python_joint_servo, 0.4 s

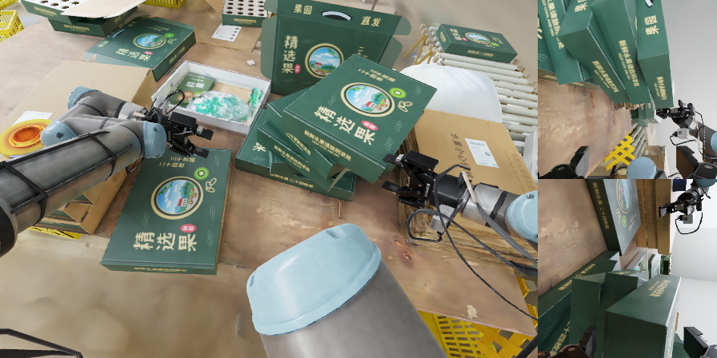R joints 14 -119 131 -59 -30 -53, 391 -375 305, 76 53 -37, 23 31 92, 88. L joints 76 -67 98 -110 -164 -161, 539 44 276, -28 -92 -27, -21 -22 95, 87. Camera 77 3 767, 56 -16 -81, -16 -98 8
right.servo_j([0.239, -2.085, 2.278, -1.030, -0.525, -0.928])
right.gripper.move(0.088)
left.servo_j([1.325, -1.171, 1.710, -1.924, -2.855, -2.813])
left.gripper.move(0.087)

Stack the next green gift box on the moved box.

right.servo_j([0.279, -2.012, 2.260, -1.181, -0.475, -0.811])
right.gripper.move(0.087)
left.servo_j([1.289, -1.117, 1.620, -1.905, -2.864, -2.832])
left.gripper.move(0.088)
